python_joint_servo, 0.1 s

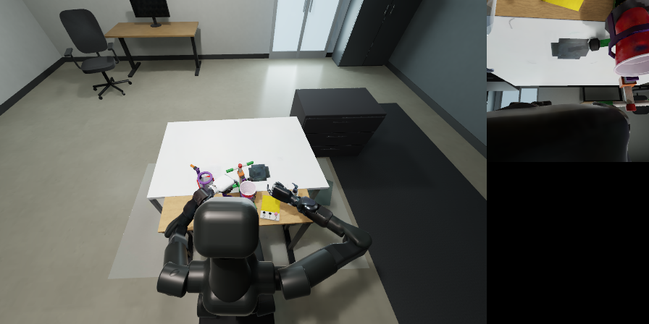R joints -52 -70 60 -17 -92 2 -18, 476 -195 231, 80 16 -57, -18 98 3, 53, tips -55 86 167, -60 155 180, -50 91 113, -69 94 108, -86 95 101. L joints -47 25 -21 -20 44 7 -52, 465 34 207, 20 -23 -95, 65 -70 31, 44, tips -5 113 152, -4 179 160, 16 107 102, 27 112 103, 43 113 105. Camera -95 -35 1141, 63 1 -78, 2 -100 0
right.servo_j([-0.904, -1.228, 1.055, -0.300, -1.605, 0.031, -0.311])
right.gripper.move(0.053)
right.move_thumb(-0.055, 0.086, 0.167)
right.move_index(-0.060, 0.155, 0.180)
right.move_middle(-0.050, 0.091, 0.113)
right.move_ring(-0.069, 0.094, 0.108)
right.move_little(-0.086, 0.095, 0.101)
left.servo_j([-0.818, 0.433, -0.364, -0.352, 0.761, 0.118, -0.914])
left.gripper.move(0.044)
left.move_thumb(-0.005, 0.113, 0.152)
left.move_index(-0.004, 0.179, 0.160)
left.move_middle(0.016, 0.107, 0.102)
left.move_ring(0.027, 0.112, 0.103)
left.move_little(0.043, 0.113, 0.105)

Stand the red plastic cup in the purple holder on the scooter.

right.gripper.move(0.058)
right.move_thumb(-0.055, 0.087, 0.167)
left.servo_j([-0.787, 0.524, -0.298, -0.397, 0.686, 0.099, -0.933])
left.gripper.move(0.050)
left.move_thumb(-0.005, 0.114, 0.152)
left.move_index(-0.004, 0.178, 0.160)
